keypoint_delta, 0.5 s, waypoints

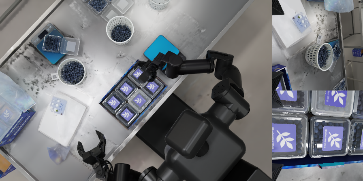R 28 1356 174, -37 91 -17, -74 -17 65, 103. L -267 1165 -179, -45 58 68, 83 1 55, 103. Camera 1456, 0 100 5, 100 0 0

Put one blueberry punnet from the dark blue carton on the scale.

R479547492500500501500500501
